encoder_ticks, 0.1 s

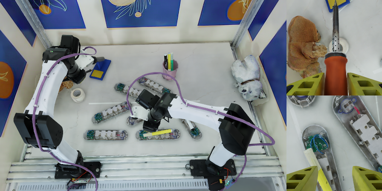R joints 55 92 66 -48 -3 -21, 187 -20 93, 9 25 -96, 97 -22 4, 41. L joints -6 93 97 -72 -10 35, 365 301 232, 36 16 -92, -55 -76 -34, 25. Camera -164 -6 956, 50 1 -86, -2 -100 -2
2679,3099,2795,1502,2011,1806,41,1983,3106,3147,1227,1930,2450,25

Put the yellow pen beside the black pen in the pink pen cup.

2724,3109,2845,1416,2058,1716,42,1990,3170,3224,1255,1912,2459,0
